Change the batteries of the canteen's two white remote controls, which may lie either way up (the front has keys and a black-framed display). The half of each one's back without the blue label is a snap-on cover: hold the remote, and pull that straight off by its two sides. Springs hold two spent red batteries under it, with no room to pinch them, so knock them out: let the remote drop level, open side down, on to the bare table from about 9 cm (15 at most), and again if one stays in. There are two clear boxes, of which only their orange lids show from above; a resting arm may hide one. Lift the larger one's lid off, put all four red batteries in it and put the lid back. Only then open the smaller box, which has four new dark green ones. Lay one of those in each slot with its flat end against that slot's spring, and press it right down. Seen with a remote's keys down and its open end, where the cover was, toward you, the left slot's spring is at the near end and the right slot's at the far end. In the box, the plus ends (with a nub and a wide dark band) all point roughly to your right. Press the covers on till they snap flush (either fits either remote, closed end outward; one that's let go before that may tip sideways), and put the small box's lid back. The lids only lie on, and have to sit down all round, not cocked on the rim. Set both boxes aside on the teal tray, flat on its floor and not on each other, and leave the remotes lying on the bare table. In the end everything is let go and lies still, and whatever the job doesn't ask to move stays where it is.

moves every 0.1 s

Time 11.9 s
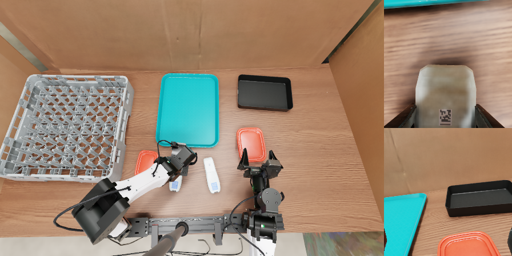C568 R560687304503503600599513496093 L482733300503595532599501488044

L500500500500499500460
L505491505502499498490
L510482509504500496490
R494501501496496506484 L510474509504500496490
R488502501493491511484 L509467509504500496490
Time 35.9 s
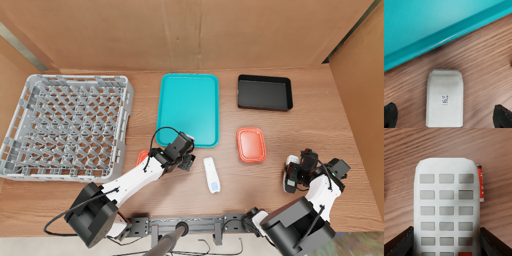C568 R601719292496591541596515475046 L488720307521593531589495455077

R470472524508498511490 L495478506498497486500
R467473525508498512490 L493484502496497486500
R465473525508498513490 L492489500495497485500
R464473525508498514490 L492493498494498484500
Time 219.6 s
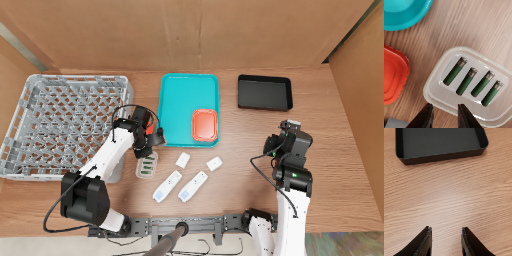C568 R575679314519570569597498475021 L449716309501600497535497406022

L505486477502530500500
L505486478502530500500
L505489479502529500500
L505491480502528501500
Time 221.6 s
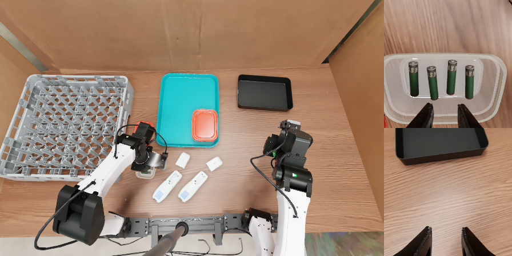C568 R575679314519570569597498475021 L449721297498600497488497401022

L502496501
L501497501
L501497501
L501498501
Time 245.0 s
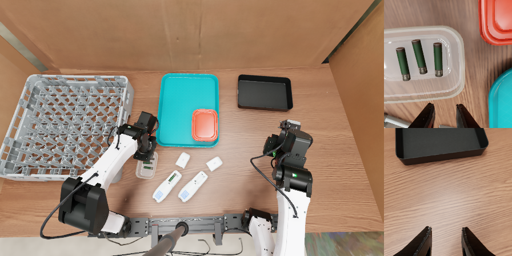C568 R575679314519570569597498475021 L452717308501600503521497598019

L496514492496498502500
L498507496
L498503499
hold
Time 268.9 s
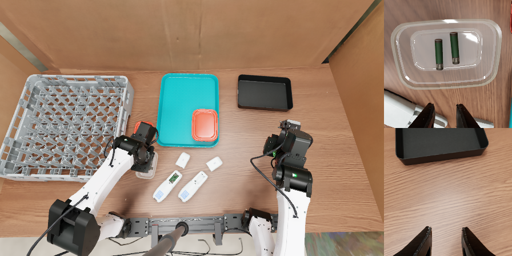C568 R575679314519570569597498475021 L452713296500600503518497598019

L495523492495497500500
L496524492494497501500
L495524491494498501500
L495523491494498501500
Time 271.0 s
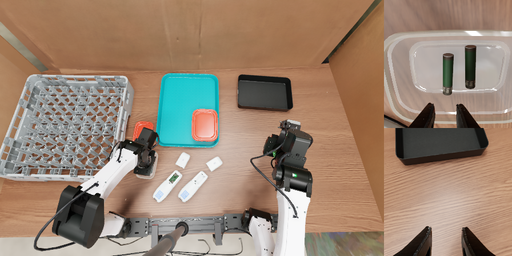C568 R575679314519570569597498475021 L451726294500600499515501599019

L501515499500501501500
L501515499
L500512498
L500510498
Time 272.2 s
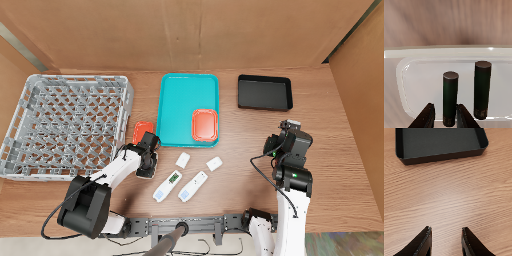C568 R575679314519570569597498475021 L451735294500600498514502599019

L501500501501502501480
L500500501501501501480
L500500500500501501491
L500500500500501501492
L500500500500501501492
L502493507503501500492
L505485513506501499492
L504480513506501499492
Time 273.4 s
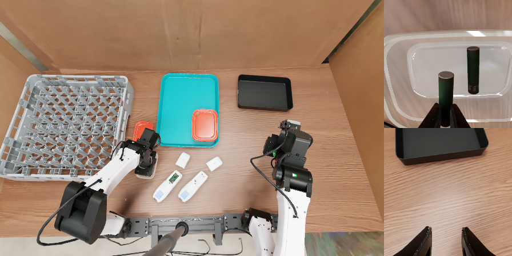C568 R575679314519570569597498475021 L452727294499600497518503598009

L520464508504517496492
L523476503502522496492
L525483501500524495492
L526487499499526495492
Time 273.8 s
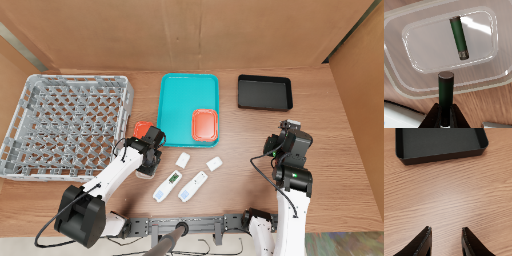C568 R575679314519570569597498475021 L456722294499600497535503594009

L527490498497526495492
L527492496496527496492
L527493496496527495492
L527492496496527495492
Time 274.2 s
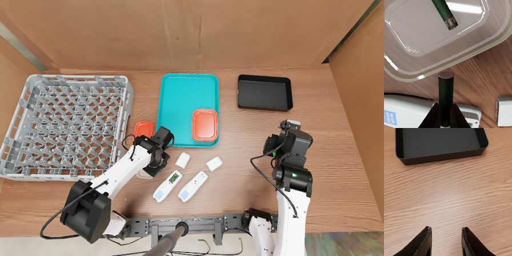C568 R575679314519570569597498475021 L463721292499600491561507579009

L527492496496527495492
L528492496496527495492
L528493496496527495492
L527493495495527495492
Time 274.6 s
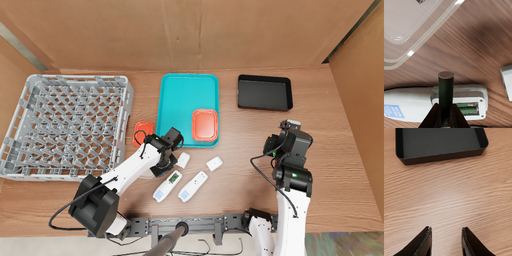C568 R575679314519570569597498475021 L470721290497599486580511559009

L527493495495527495492
L527493495495527495492
L528493495495527494492
L528493495495527494492
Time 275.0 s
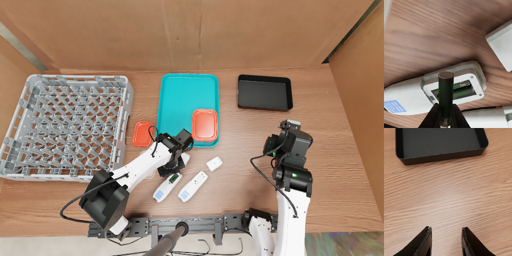C568 R575679314519570569597498475021 L475721288494598482592513537009

L527493494495527495492
L527493494495526495492
L527493494495526495492
L527493494495526495492
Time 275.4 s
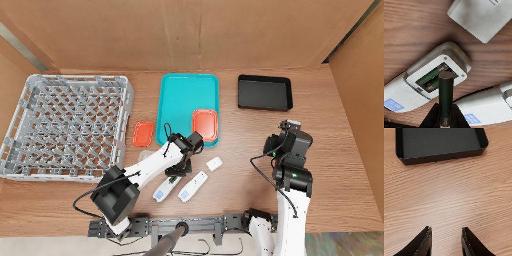C568 R575679314519570569597498475021 L483721285489597477599513507009

L528494494495527495492
L528494493494527495492
L527494493494526495492
L526494493494526495492
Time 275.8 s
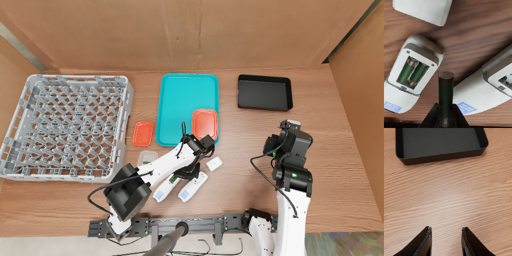C568 R575679314519570569597498475021 L490721283483595475597512479009

L526494493494526495492
L527494493494527495492
L526495493494526495492
L520495496496519495492
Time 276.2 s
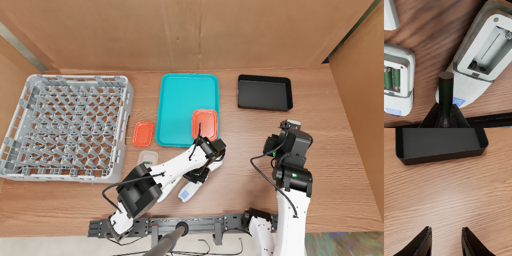C568 R575679314519570569597498475021 L496721281479594474590509456009

L517496496496516496492
L516495497496515496492
L517496496496515496492
L514496497497511497492
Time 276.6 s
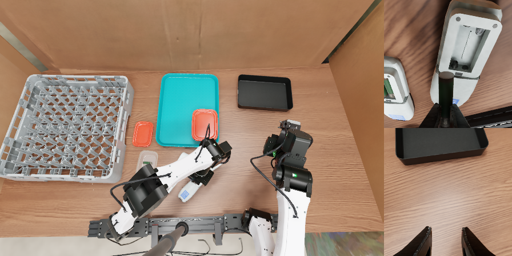C568 R575679314519570569597498475021 L499721280476594474582505443009

L512498497498509497492
L511499498498508497492
L512501498498508497492
L513501498498508497492
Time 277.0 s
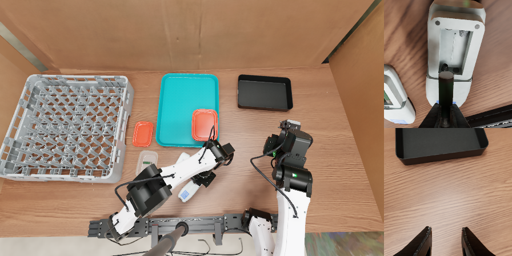C568 R575679314519570569597498475021 L501723278474593474576503435009

L511499499499506498492
L509497500500504498492
L507495501500502498492
L506495501
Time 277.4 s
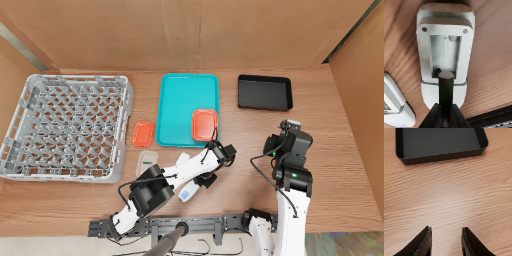C568 R575679314519570569597498475021 L502723278474593474574502432009

L506495501
L505495501
L504496500
L503498500
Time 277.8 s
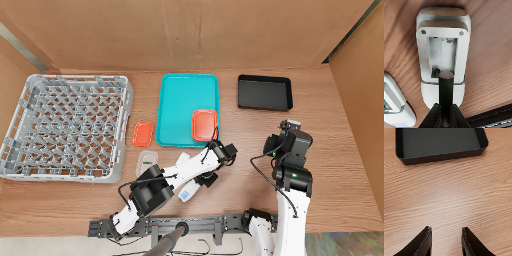C568 R575679314519570569597498475021 L503722279475593475573501432009

L502499499
hold
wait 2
L499506499
L499511499501500500492
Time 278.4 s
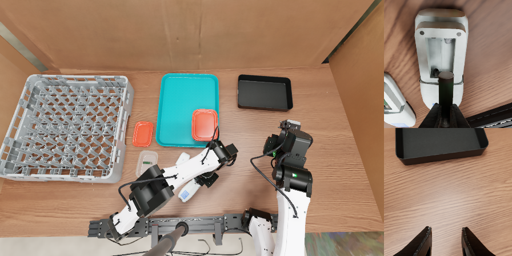C568 R575679314519570569597498475021 L504722279475594475573501432009

L498514499
L496515499
L496515499
L496514500
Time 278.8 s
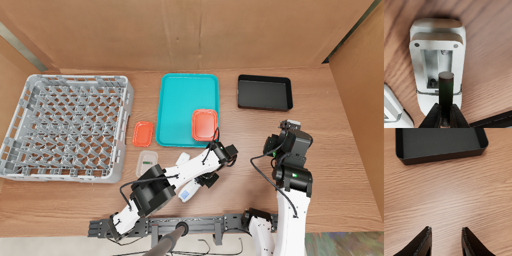C568 R575679314519570569597498475021 L505725279476594476573501432009

L496513501
L496513503
L497512504
L497509504
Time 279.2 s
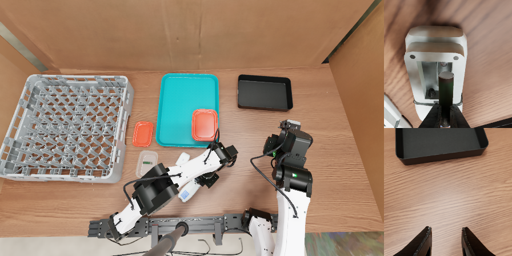C568 R575679314519570569597498475021 L505728279474593475573501431009

L497505504
L498503504
L498503504
L498503504
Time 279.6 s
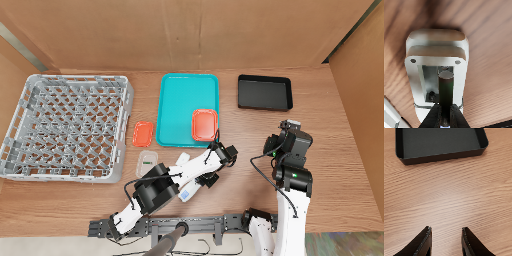C568 R575679314519570569597498475021 L505728279475593475573501431009

L497503503
L496502502
L496502501
L497501500
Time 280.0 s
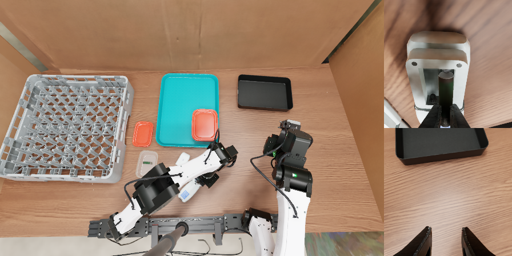C568 R575679314519570569597498475021 L505729279474593475572502431009

L498501500
hold
hold
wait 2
L500499501500500500514
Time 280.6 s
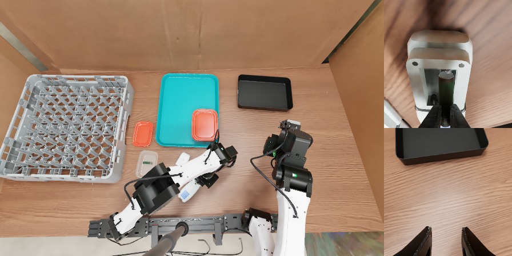C568 R575679314519570569597498475021 L504729279474593475572502431009

L500499501500500500514
L500499501500500500511
hold
hold
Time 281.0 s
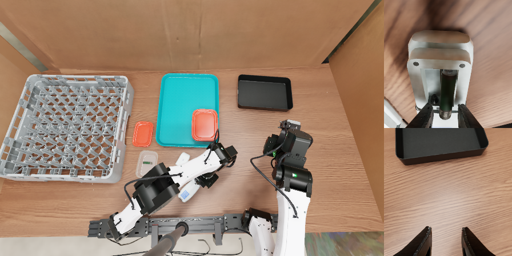C568 R575679314519570569597498475021 L504729279474593475572502431022

hold
L506492504502500497500
L511485506504500495500
L511481506504500495500
L510477506503500495500
L503476499507501492500
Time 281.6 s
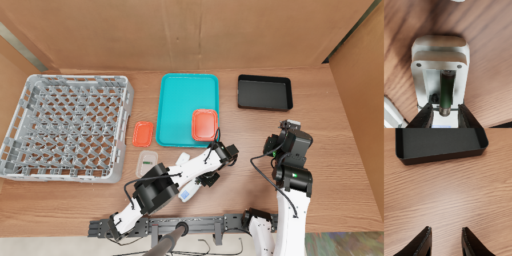C568 R575679314519570569597498475021 L506728280476594477572502431022

L497475493512501487500
L492477489514502486491
L491481489512501488491
L495489490508501493495
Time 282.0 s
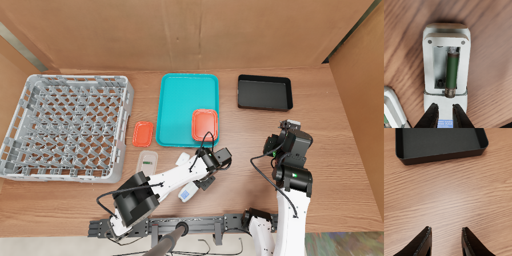C568 R575679314519570569597498475021 L503723279489599489572500430014

L496497491504501497500
L499499493503500498500
L500500493503500498500
L501499493504500497500
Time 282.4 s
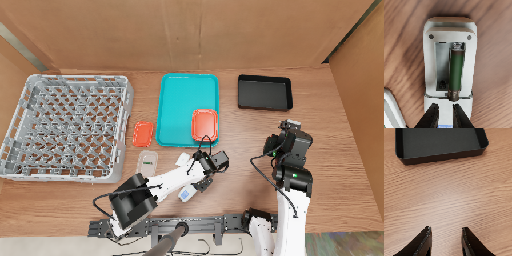C568 R575679314519570569597498475021 L502726279489599491572501430014

L502498493504501497500
L502494494503501497500
L502492495502500497500
L503491495502500497500
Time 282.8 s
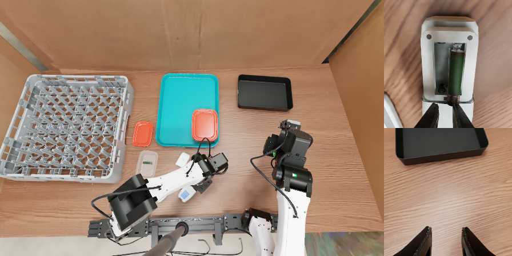C568 R575679314519570569597498475021 L501728278490599493572502430014

L503491495
L503491495
L503491495
L503492496
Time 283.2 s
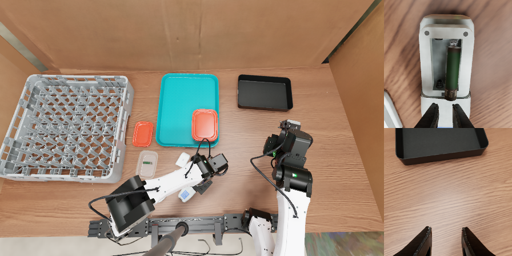C568 R575679314519570569597498475021 L502726278492600494572502430014

L502495497
L500499498
hold
hold
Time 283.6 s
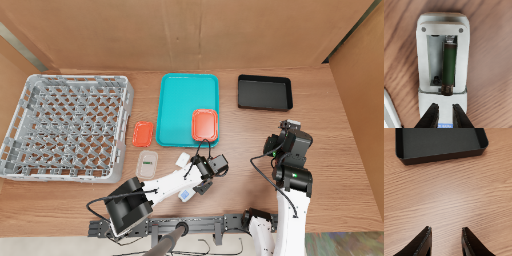C568 R575679314519570569597498475021 L502726277492600494572502430014

hold
hold
L502502502500500500494
L502505503500500499494
L502505503
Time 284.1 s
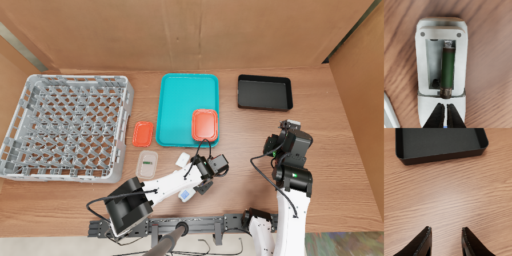C568 R575679314519570569597498475021 L503726277494600495572501430005

L499507502
L498509501
L498508501
L497507500
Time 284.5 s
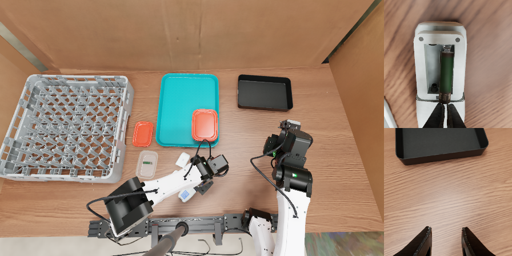C568 R575679314519570569597498475021 L503726278495600496572501430005

L497506500
L497506500
L498506501
L497506501
L498506501
L498505501
L498505500
L498505500
L499503500
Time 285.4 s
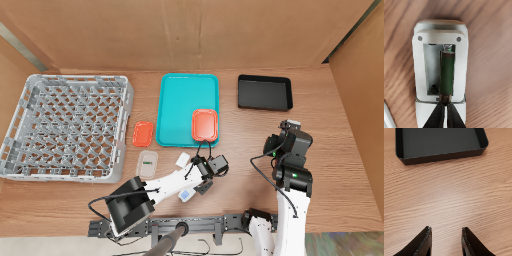C568 R575679314519570569597498475021 L503727277494600495572501430005

hold
hold
hold
L498504500500500501500
L496507501500499502500
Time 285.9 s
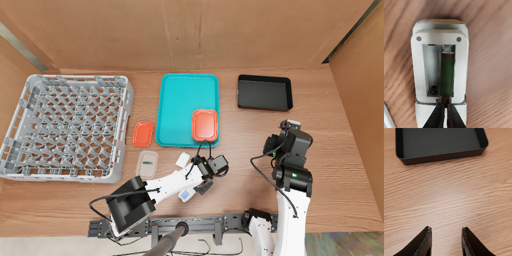C568 R575679314519570569597498475021 L503728277493600495571501430005

L497508502
L497509503
L498510504
L499510505
L500511505
L501512505
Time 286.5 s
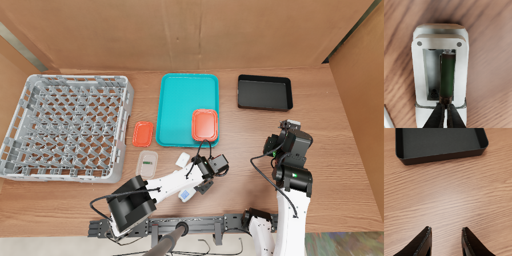C568 R575679314519570569597498475021 L503728278494600495571501430005

L503505506501500499495
L506497507503500495495
L506491507503500494500
L504491507503500495500
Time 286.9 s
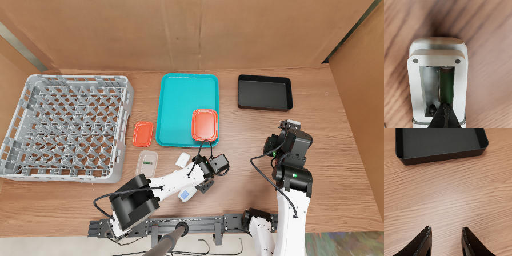C568 R575679314519570569597498475021 L505731279495600496571501430000

L502494505502499496500
L500498503502499497500
L497501501501499499500
L496503500
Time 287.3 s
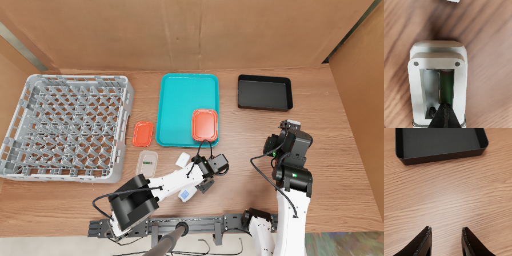C568 R575679314519570569597498475021 L505731280497600497571500430000

L494505500499499501500
L493508499
L492510498498499503500
L490512497498499504500
L490512497498499504500
L490512497498499504500
L491512497498499504500
L491512497498499504500
L490512497498499504500
L490512497498499504500
L490512497498499504500
L491511497498499504500
L502495501501500499500
L513479504503501494500
L512474504503501494500
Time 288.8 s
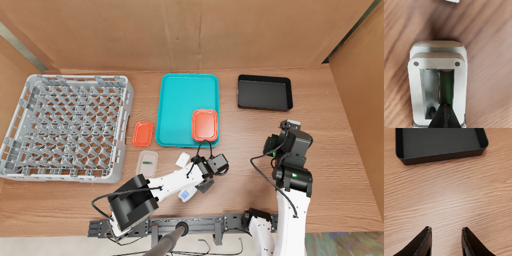C568 R575679314519570569597498475021 L505731280497600497571500429000

L512469505503501495500
L509457503502500497520
L507448501501499499520
L509455503502499497513
